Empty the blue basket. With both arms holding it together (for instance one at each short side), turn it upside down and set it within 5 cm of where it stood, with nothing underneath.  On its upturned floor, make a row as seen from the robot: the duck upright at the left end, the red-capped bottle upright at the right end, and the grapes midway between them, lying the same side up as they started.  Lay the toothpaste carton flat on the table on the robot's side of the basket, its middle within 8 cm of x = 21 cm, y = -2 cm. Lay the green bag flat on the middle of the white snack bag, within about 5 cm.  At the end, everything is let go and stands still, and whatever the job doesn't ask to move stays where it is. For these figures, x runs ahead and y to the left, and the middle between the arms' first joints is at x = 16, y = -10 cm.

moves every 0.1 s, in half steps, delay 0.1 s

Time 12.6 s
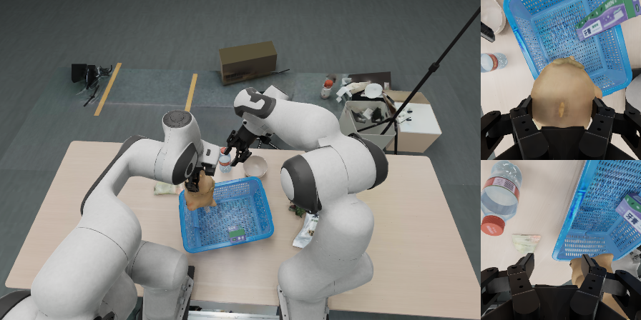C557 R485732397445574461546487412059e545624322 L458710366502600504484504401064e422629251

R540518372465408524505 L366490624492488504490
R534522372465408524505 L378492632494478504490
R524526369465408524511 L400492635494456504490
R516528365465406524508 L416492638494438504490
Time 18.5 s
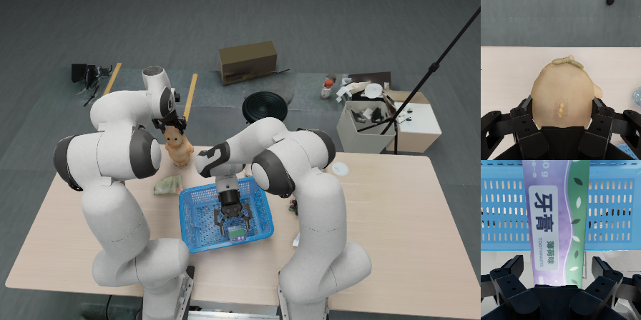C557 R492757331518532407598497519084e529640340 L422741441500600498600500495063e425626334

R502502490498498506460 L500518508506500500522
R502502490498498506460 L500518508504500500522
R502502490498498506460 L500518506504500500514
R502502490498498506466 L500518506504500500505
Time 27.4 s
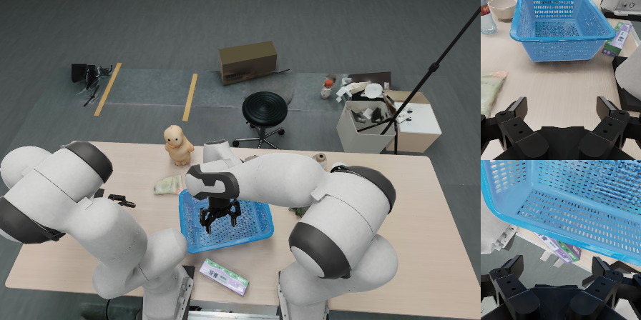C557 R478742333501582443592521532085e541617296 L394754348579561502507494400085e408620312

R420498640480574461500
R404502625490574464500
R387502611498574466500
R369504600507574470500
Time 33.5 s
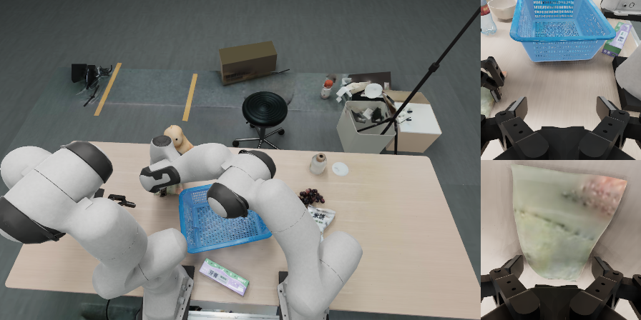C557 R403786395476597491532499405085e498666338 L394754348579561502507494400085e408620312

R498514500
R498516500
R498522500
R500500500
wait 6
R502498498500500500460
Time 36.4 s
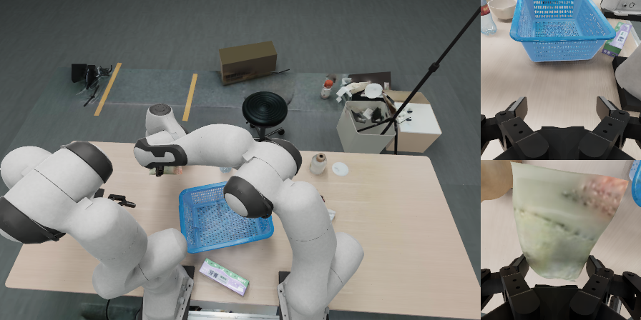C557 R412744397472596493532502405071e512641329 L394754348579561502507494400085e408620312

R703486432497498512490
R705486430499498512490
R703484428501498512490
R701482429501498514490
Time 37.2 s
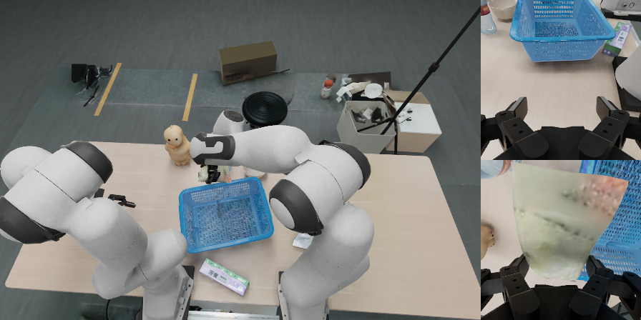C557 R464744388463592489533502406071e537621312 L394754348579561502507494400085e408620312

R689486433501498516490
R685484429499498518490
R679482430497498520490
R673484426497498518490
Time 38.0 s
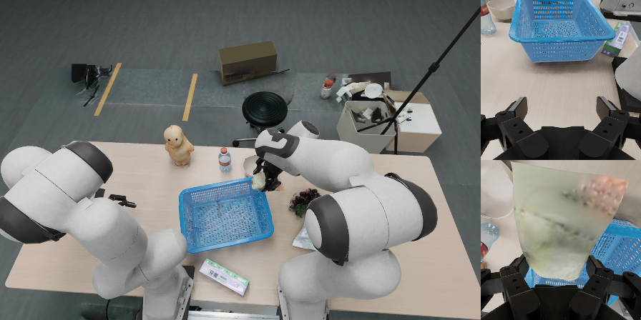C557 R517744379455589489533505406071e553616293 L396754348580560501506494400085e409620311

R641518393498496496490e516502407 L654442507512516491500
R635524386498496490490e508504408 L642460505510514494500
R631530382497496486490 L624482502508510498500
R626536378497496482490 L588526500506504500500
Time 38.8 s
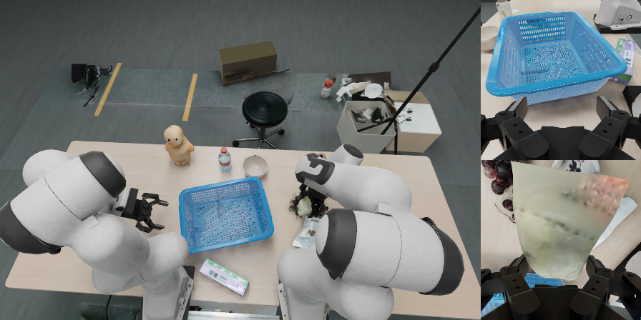C557 R561755355472595485534495406070e556616281 L426756349584555498498501400085e415618307

R524604451 L524568497498506502500
R504596464502498500490 L524552499498506502500
R495584472 L522540503
R489556478 L514526507
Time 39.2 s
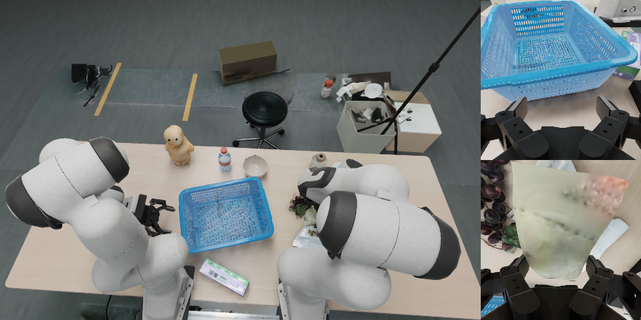C557 R567767350476596486534495406070e557616288 L430765348584554497497499400085e413621318

R489532482 L506518508
R489514486 L500510508
R490504490 L496508508
R490502490504502504490 L496506508
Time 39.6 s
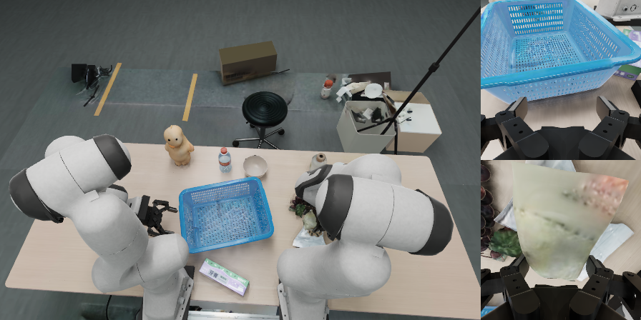C557 R567772349477596485535494407070e558616296 L432767347584554496496499400085e413622321

R490502490504502504490 L496506508
R487502489504502504490 L496506508
R487502487502502506490 L496506508
R487502485502502506490 L496506508
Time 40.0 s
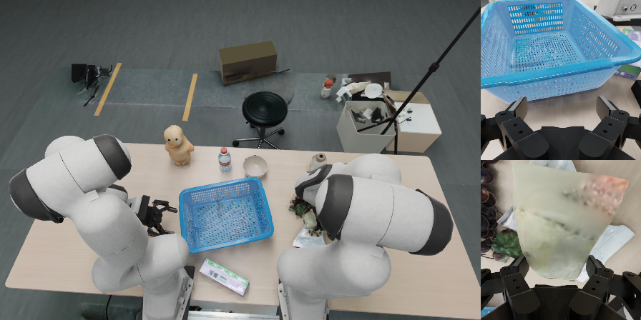C557 R567772349477596486535495406070e558616296 L432767348584555496496499400085e413622321

R487502485502502506490 L498506508
R487502485502502506490 L498504506
R485502485502502506490 L498502504
R485502485
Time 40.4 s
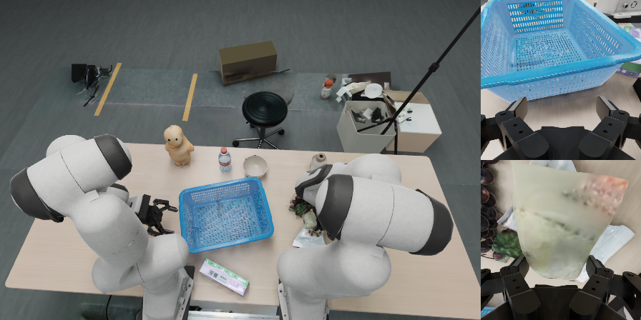C557 R567772350477596486535495406070e558616296 L432768348583556496495500400085e413622321

R487502485
R489502484
R489502484
R491502486
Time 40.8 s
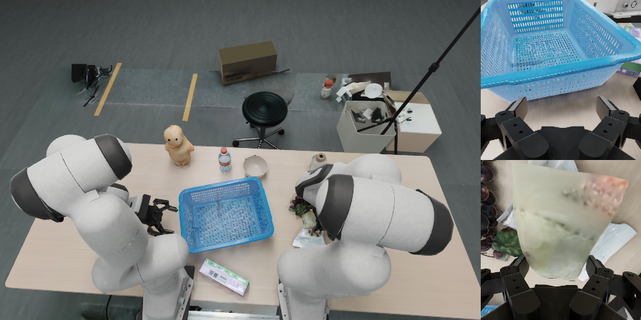C557 R567772349476596487534496406070e558616296 L432768349583556496495500400085e413622321

R494500490
R496498496
R498496500
R498494502
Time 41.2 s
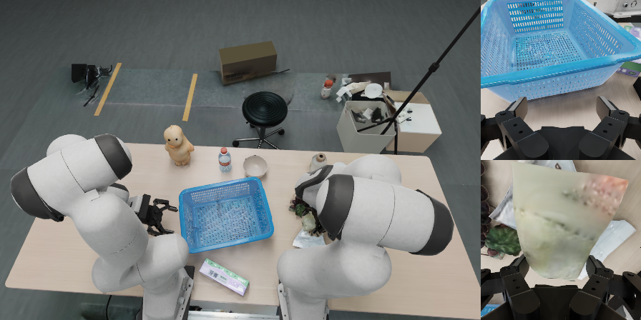C557 R566773347475596486534496406070e559616296 L432768349583556496495499400085e413622321

R498494502
R498494502
R498494502
R498494502
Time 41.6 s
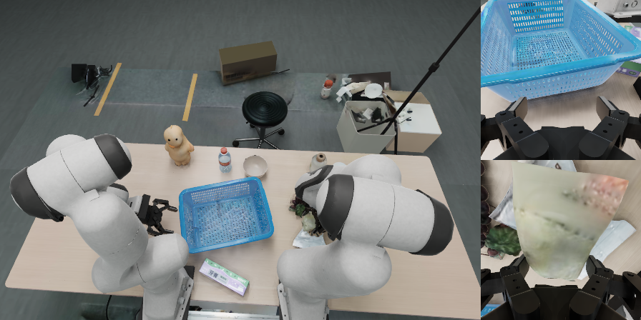C557 R566773347475596486534496406070e559616296 L431768349583556496495500400085e413622321

R498496500
R498496500
hold
hold
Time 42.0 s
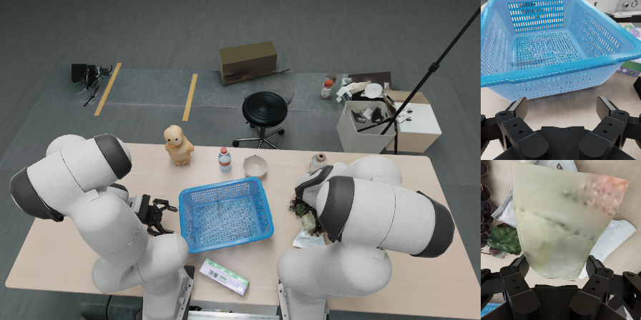C557 R566772348475596487534496406070e558616295 L431768349583556496495500400085e413622321

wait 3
R500506498
R500514500
R500520500
R502526500
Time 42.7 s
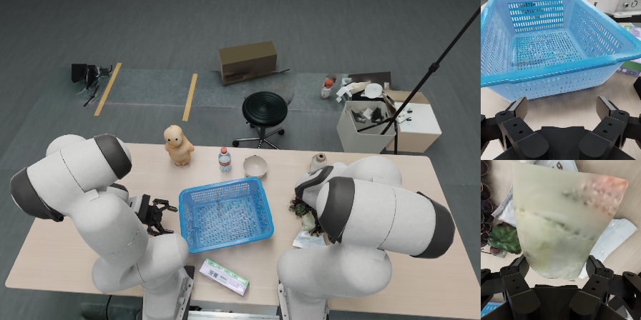C557 R565772348474596488534497406070e558616295 L431768349583556496495500400085e413622321

R504530498
R506530498
R508528498
R508524500
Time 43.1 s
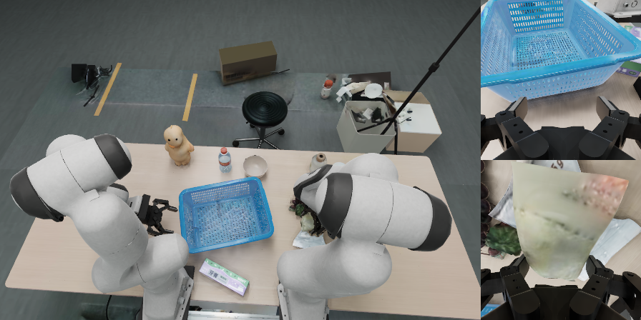C557 R565774347474596489534498406070e558616297 L431768349583556496495500400085e413622321

R508518504
R506514506
R506512506496498498515
R506512508496498498515
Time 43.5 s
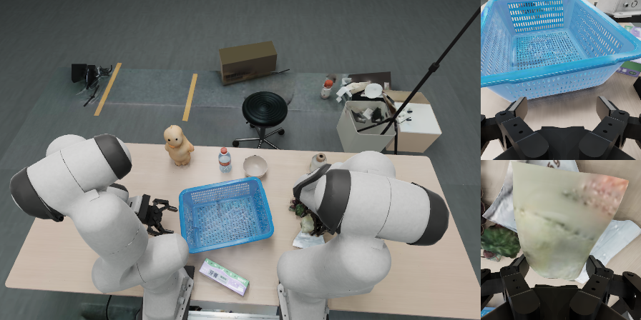C557 R565776347474596489534498406070e558617299 L431768349583556496495500400085e413622321

R506510508496498498515
R506510508496498498509
R506510508
R506510508
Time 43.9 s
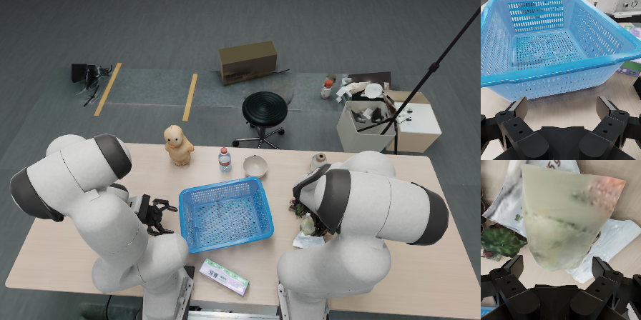C557 R565776347474596488534498406085e558617300 L431768349583556496495500400085e413622321

R506490508494498500500
R506468506492498500500
R504430504492500502500
R502396500494504502500
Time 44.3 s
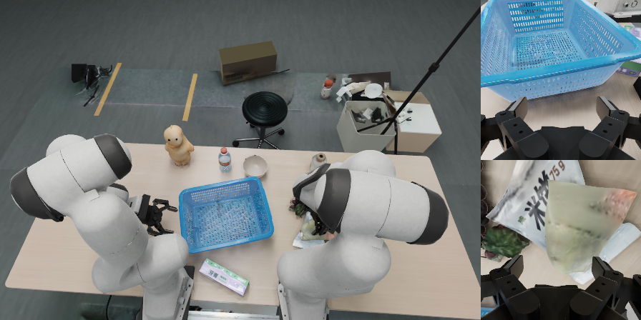C557 R565775348475596486536496407085e559617298 L431768349583556496495500400085e413622321

R479386513497516522500
R453390524498528540500
R428412537495540562500
R410434548494546576500
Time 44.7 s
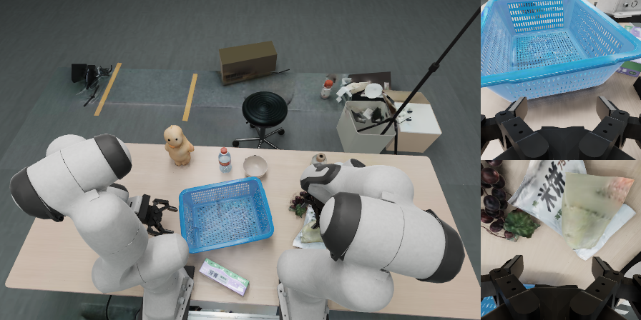C557 R561762351464592487529498404085e559616286 L431768349583556496495500400085e413622321

R402454555494546582500
R403468559492544582500
R414500550491534566500
R424530542490524553500
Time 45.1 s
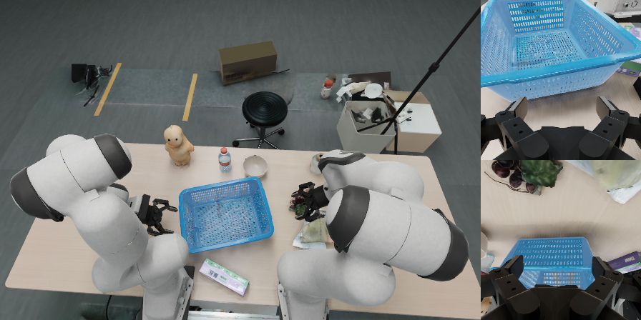C557 R546754358429570500503504400085e561616290 L431768349583556496495500400085e413622321

R433562529494512532500
R439582517495502518500
R450574510496498510500
R456556508496496506500
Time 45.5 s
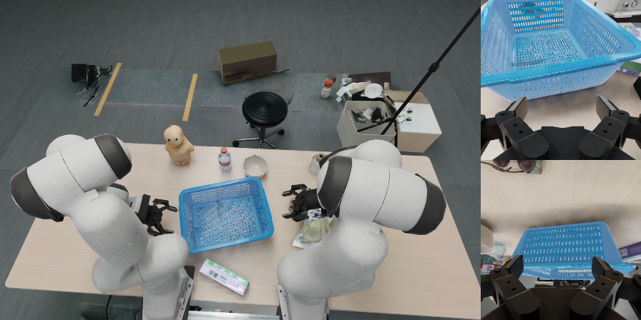C557 R537761361419558506493501400085e561619308 L431768349583556496495500400085e413622321

R463540512498496506500
R467528514
R474516511
R482508509
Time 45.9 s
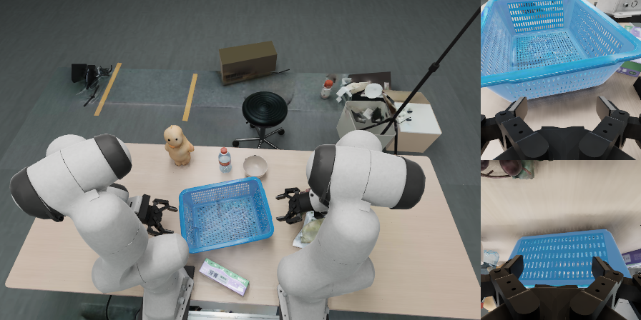C557 R532768362418557504495500400085e558622318 L431768349583556496495500400085e413622321

R488502509
R490498508
R490496508
R488496507
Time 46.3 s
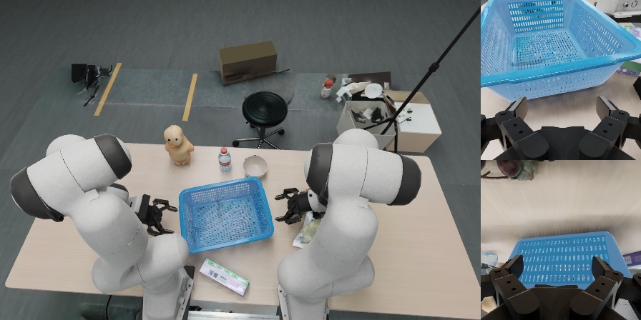C557 R531769362418557504495500400085e558623320 L431768349583556496495500400085e413622321

R488496507
R490496506
R492496504
R492496504
R492496504
R492496504
R492496504
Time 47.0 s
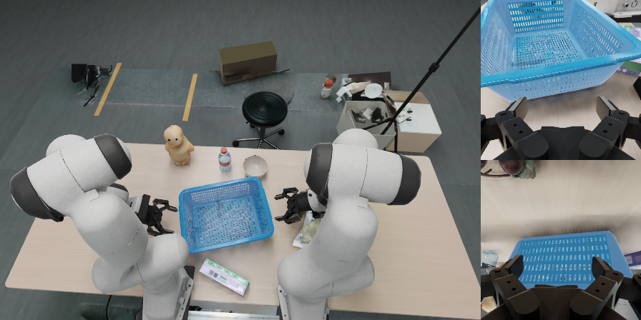C557 R531769362418557504495500400085e557623320 L431768349583556496495500400085e413622321

R494498502
R496500502
hold
hold
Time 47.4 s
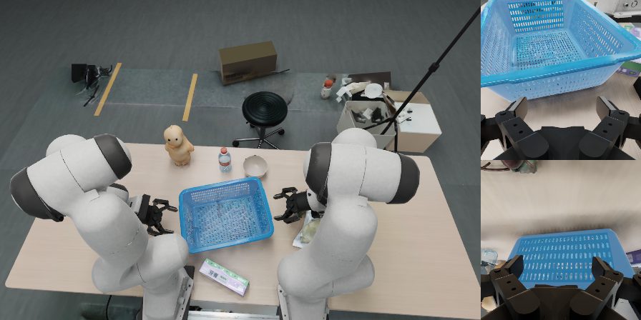C557 R530769363417556504496500400085e557623321 L431768349583556496495500400085e413622321

hold
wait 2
R488506501 L512508499
R476514499 L524518499
R464524498 L538526500
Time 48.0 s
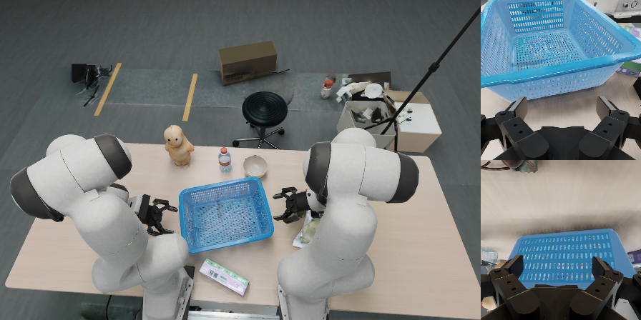C557 R529769363417555504495500400085e557624322 L432768349583555496495500400085e413622322

R458532496 L546536498
R454534496 L548542496
R452534496 L548544494
R452526498498498494500 L546538494
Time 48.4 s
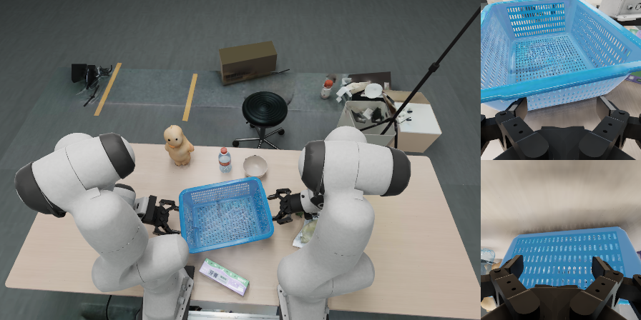C557 R523772363416554505494500400085e555625325 L439770349584554497496501400085e414622324

R448518500498498494500 L550528492
R454510500498496494500 L549522488
R460506500500496494500 L543518486
R472502495 L534514508
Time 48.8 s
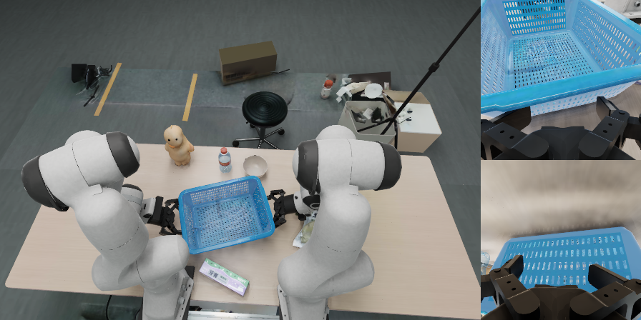C557 R518774363416554505494500400085e553627328 L443773350583556498498501400085e416623326

R471498489 L537510524
R469498481 L540508542498506498500
R467498478 L543510554496508498500
R450498464 L558510549494508498500
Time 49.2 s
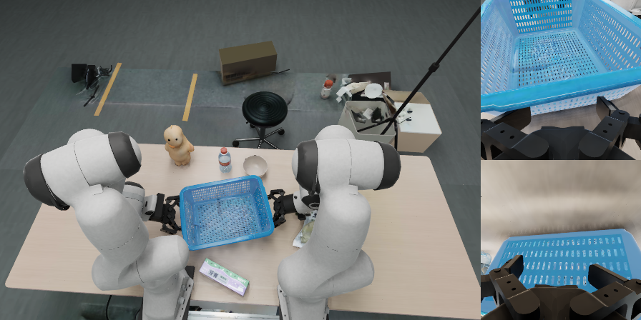C557 R518775364417555506494501400085e552627328 L443773355582557501499503400085e416623327

R434498455 L574512541492508496500
R436492455496496498500 L573508521492506496500
R438484457496492498500 L570502503490506494500
R440468461496490500500 L565488487490508492500
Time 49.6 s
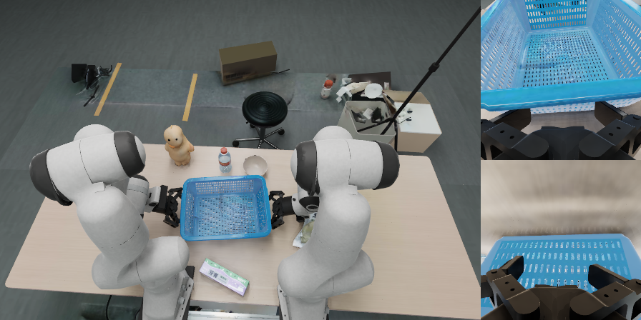C557 R517776363418556509491502400085e552627328 L444773363581559502499505400085e418624329

R442452467496490502500 L565474483488508491500
R443428473490490504500 L563450483482508491500
R443406475484490507500 L563428483476508491500
R443396475468490507500 L561418481463508490500
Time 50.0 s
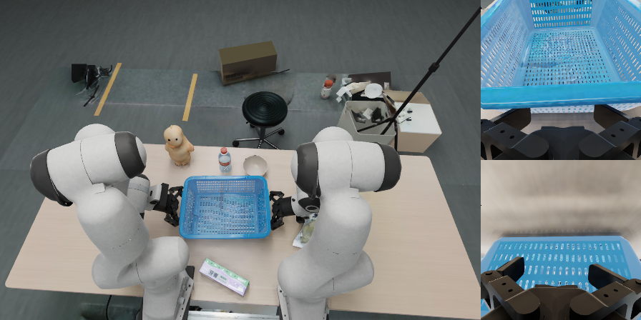C557 R517774362419558508490500400085e552625325 L445771364581559501500502400085e419623327

R443392475458490510500 L563414479453508490500
R442392469445492515500 L563416475437506487500
R440392469433494521500 L561418471425506483500
R441394471425496528500 L559424469419504480500
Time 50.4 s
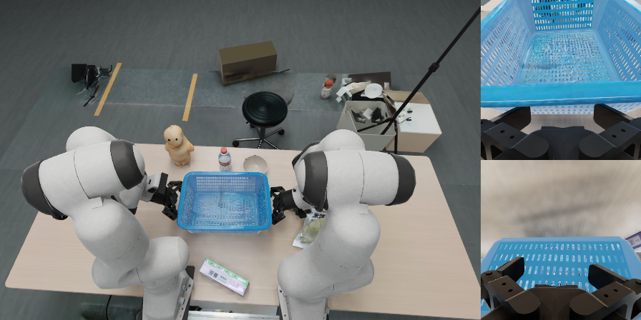C557 R517765362418557497490481402085e554621317 L446761365581557491501483401085e420620320

R441398475421498532500 L559430469415502476500
R441406477419502534500 L559440469411498474500
R441416479417504534500 L559448469409494470500
R443428479418508536500 L559458469408490468500
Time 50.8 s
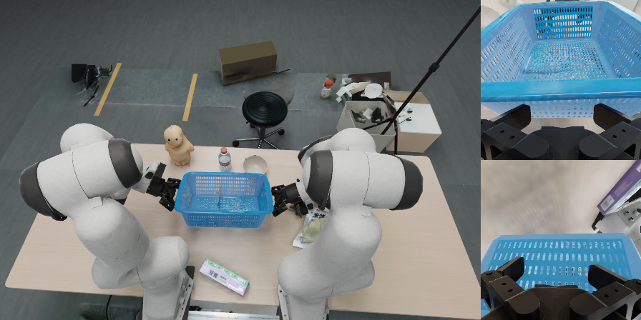C557 R516754360411543485489448415085e556621316 L446750364586545477503451413085e419621321

R443436479418510536500 L557464471408488468500
R443444477417514534500 L557468473408482468500
R445448479419516534500 L557470477409478470500
R445454485419524530500 L555472485411472472500
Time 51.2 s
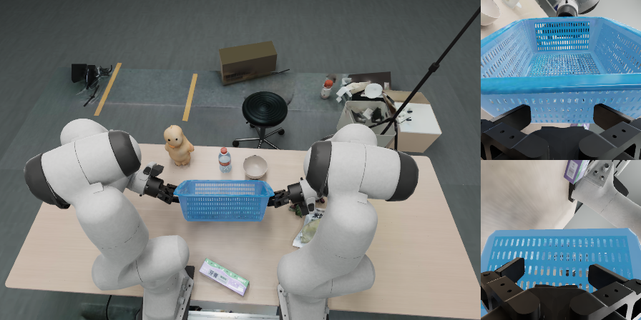C557 R515747359404522483492419442085e558625323 L447745362593525473504421439085e415624328

R445460487419528528500 L556474489411466474500
R447468486419532524500 L554478493413462478500
R449474482419534520500 L554482491413460480500
R451482480419532514500 L554486491413462486500
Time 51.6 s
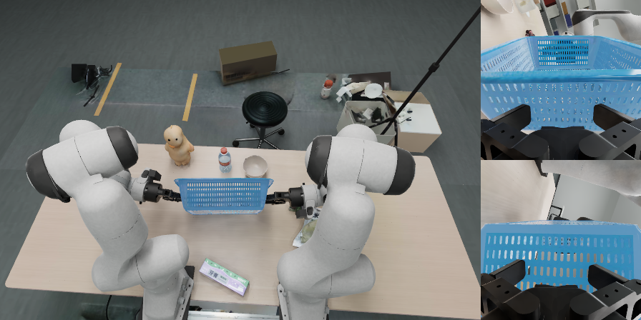C557 R514744361400505498496403477085e560627328 L448743362599509486505403475085e412627333

R451484478418528510500 L552490494415464490500
R453490476420524506500 L550494496416466494500
R453492476420522502500 L550498496418470500500
R453502474420518498500 L548504496418472504500
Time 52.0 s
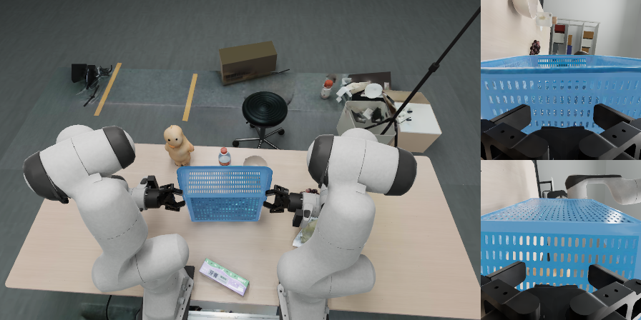C557 R513744364402501518502401516085e561627328 L449743364600504505504401515085e410627333

R453506472418516494500 L548508496420474508500
R453510470418512492500 L546512494420478512500
R453512470417510490500 L544516490421480514500
R452516468417508490500 L543522486421484514500
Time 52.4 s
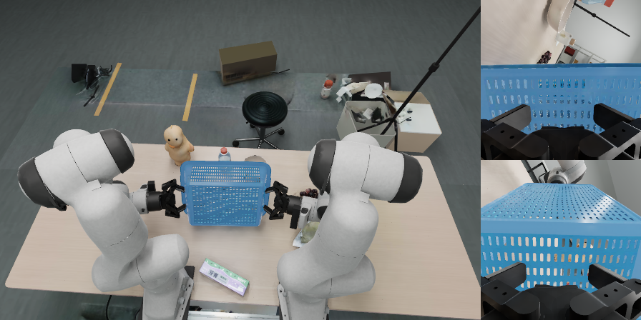C557 R513748365405512529505414551085e560624322 L449747366598514517504415552085e412624327

R454520466417506490500 L543528484421486514500
R452526462418502492500 L543536482421488514500
R450530458418500494500 L543544480421490514500
R450538456418498496500 L543552476418494512500
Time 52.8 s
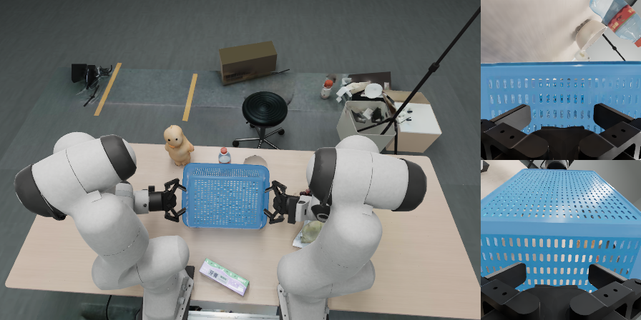C557 R514754365409529529506440580085e558621316 L449752366594530518504440580085e416621322

R452544456418498496500 L545558474418498510500
R450548458422494500500 L547562470422500508500
R450552458426490501500 L547566468428504503500
R448552458436488505500 L549566468436508499500
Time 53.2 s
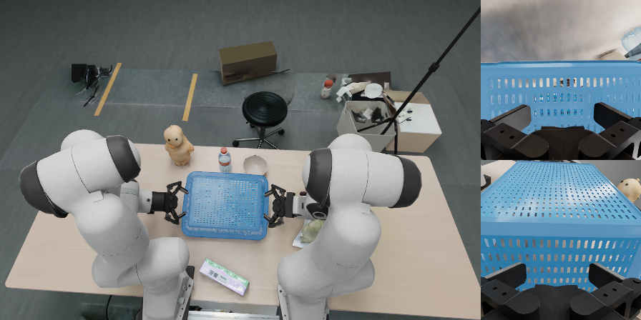C557 R514762363411541522510471595085e556622318 L448760365590542511501472596085e417622323

R446550462444486507500 L549564468444510497500
R446536464454486506500 L549552470454510494500
R444520469462486508500 L549540472462510494500
R445508473472486507500 L547528476472510493500
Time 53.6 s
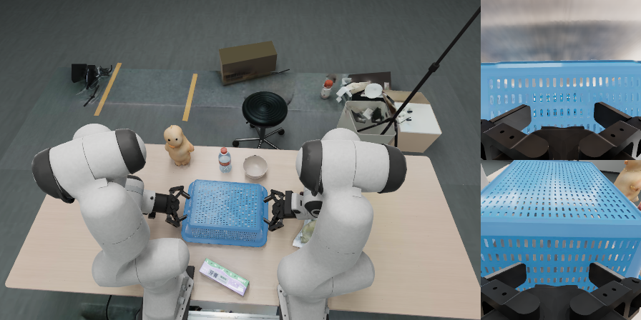C557 R515770361412545513511493599085e554626327 L448768363589545503500493600085e417625332

R445498475480486509500 L547520480480510493500
R445490477484486509500 L547512482486510493500
R445484477486486509500 L549506482488510493500
R445480479488486509500 L549504482488510493500
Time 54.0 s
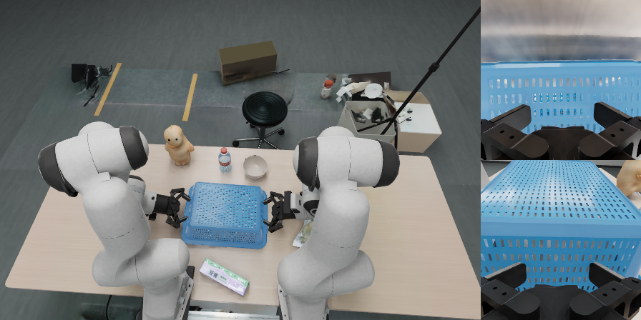C557 R515774360412546510510498599085e554629331 L448771362589545500500499600085e417628336

R445480479488488509500 L549502482490510492500
R445480477488488509500 L549502482490510492500
R445480477488488509500 L549500482490510492500
R445480477488488509500 L549500482490510492500
R445480477488488509500 L549500482490510492500
R447486476488488509500 L551508482490510492500
R449496476488488509500 L551516482490510492500
R449500476488488509500 L551522482490510492500
R449506476488488509500 L551526482490510492500
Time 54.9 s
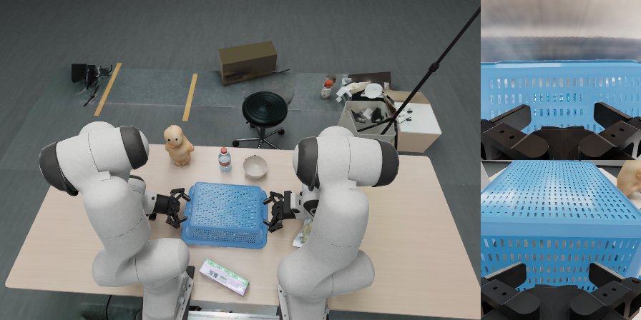C557 R515774360411546510510498599085e554629332 L448771362589545500501499600085e417628337

R457504476490488508500 L543522482490508492500
R467502476490488506500 L537516482490508492500
R489502474490488506500 L519510483492506492500
R511502473490488504500 L499504486492506492500
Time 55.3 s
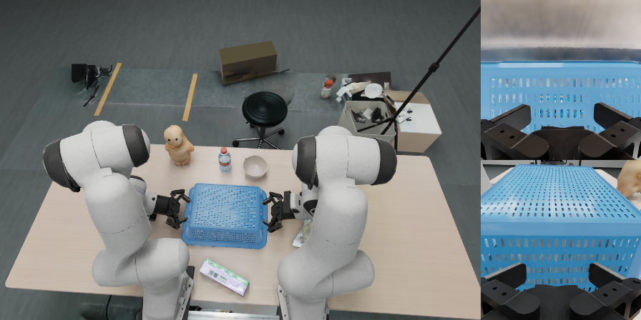C557 R514774360411544509510499600085e554630333 L448774362589545498502500600085e417630339

R531500473490490504500 L479500487494506492500
R551498476492492502500 L458496494494506492500
R571484481492494500500 L430486499494502496500
R585468484494496500500 L412476504494500498500
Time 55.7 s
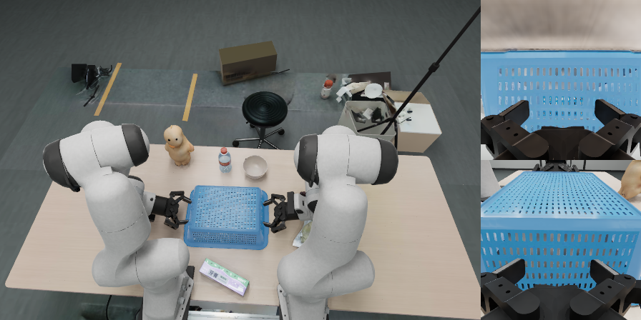C557 R518774358410542506507500600085e556631334 L445773360590543495505501600085e416631340

R590430488496494500500 L408438506496502500500
R588392492500492498500 L410402508
R574392505523472487500 L432384511513516513500
R559404515547454478500 L453378514527528525500
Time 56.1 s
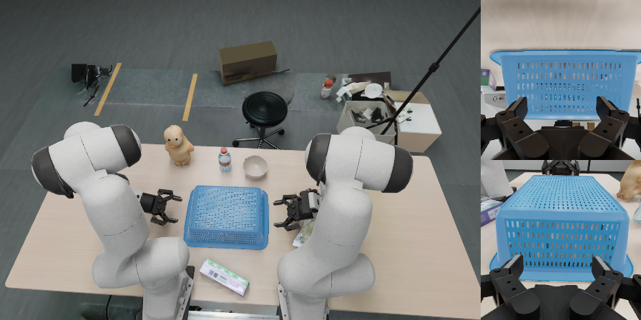C557 R531768357409542502502499600085e561628329 L434765360590543493507501600085e413628334

R543430522569438469500 L477384515540542538500
R539456524582426462500 L493392514548550546500
R539474522588420460500 L503404512554554552500
R539482524590416458500 L506410510559556553500
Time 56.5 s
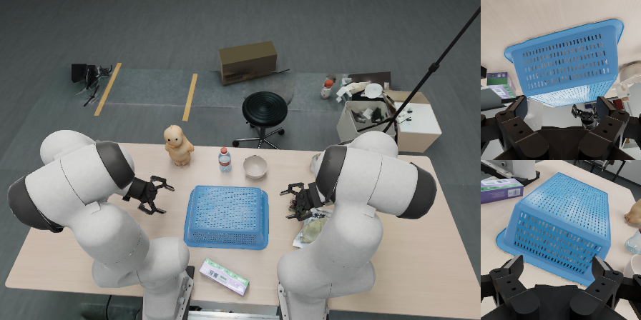C557 R539758361416553494473468591085e561621314 L428749363580557484530485594085e418619311

R539486524588416458500 L504414510561556555500
R541486526588414460500 L500416510563556555500
R541486526584414464500 L499418512563556555500
R543488526581412466500 L499418514563556553500
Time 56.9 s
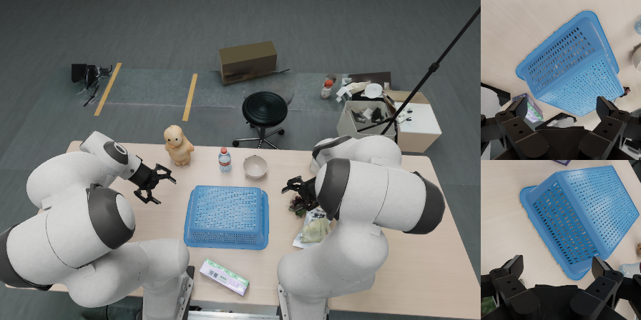C557 R544757366431571489434444551085e560618305 L428736366558580482562471573085e424617285

R543492522575412470500 L498430532558554547500
R543494520569410473500 L494440552552552544500
R541498520563408475500 L490460589540544536500
R541500522557408475500 L488478619527540531500
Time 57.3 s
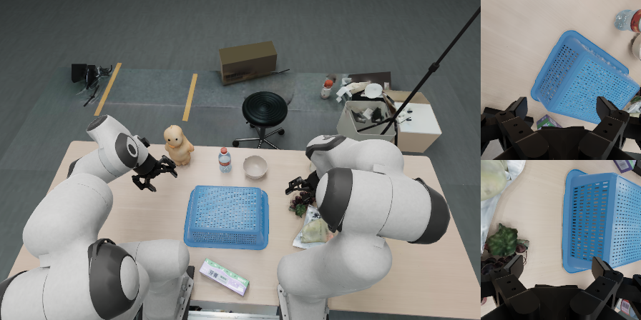C557 R551756370445583490417444495085e559617300 L428724371534594493585472544085e428621266

R541504524549406476500 L485490649515534525500
R543504528545404474500 L482500673507532524500
R543508530539404474495 L481506689503532524500
R546510532535402474495 L481512699501532524500
